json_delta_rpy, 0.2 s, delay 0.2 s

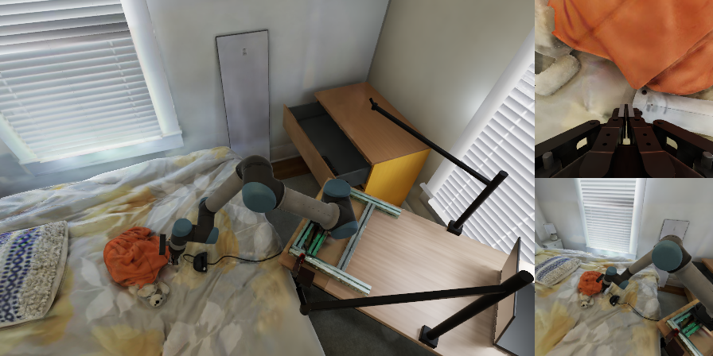R 547 561 44, 25 24 -94, 68 -73 0, 2. Camera -177 872 1393, 34 -56 -76, -85 -53 0

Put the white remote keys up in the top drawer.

{"arm": {"position": {"x": 12.6, "y": -19.2, "z": 6.5}, "rotation": {"roll": 2.0, "pitch": -0.4, "yaw": 12.9}, "grip": 0.26}}
